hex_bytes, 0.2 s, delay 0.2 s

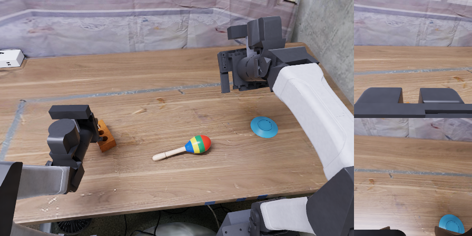R 169 475 496, -13 68 73, 98 -2 19, 74. L -250 606 471, 2 18 98, 100 -5 -1, 1. Camera 699, 1 78 63, 100 -1 0

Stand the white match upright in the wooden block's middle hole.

8008008008008008000107B87FB80D8007CA802FFF
